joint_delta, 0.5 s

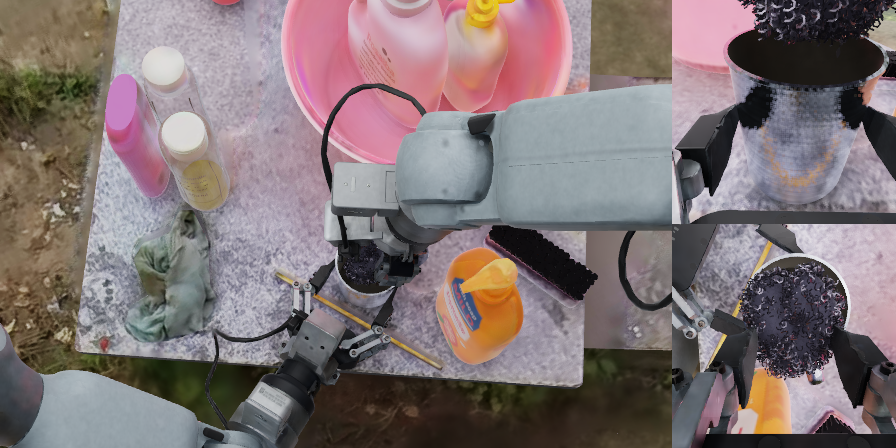R joints 68 70 -114 112 96 -34 -13, 384 -51 127, 3 17 -99, 99 -17 0, 43. L joints 169 61 -66 -112 -51 -39 -66, 384 -41 56, 75 -62 -24, -64 -77 0, 75. Camera 117 35 1191, 28 -4 -96, -14 -99 0

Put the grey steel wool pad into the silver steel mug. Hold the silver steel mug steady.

R481549462482523554521457 L500500500500500500500459
